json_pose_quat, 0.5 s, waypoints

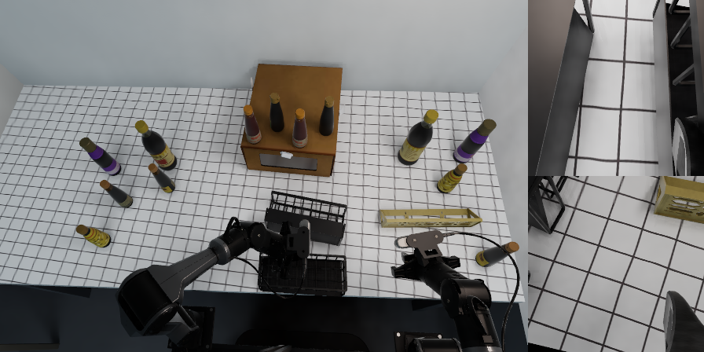R 205 -252 178, 49 14 -86, 26 -97 -1, 24. L 199 10 109, 2 -55 -83, -100 -4 1, 2. Camera -6 2 1029, 42 13 -90, 11 -99 -10
{"right": {"position": [0.205, -0.252, 0.178], "rotation": [0.040, -0.955, -0.126, -0.264], "gripper": 0.024}, "left": {"position": [0.199, 0.010, 0.109], "rotation": [0.201, 0.693, -0.661, 0.206], "gripper": 0.002}}

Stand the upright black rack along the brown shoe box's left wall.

{"right": {"rotation": [0.039, -0.955, -0.126, -0.265]}, "left": {"position": [0.270, 0.152, 0.232], "rotation": [0.128, 0.854, -0.451, 0.227], "gripper": 0.000}}
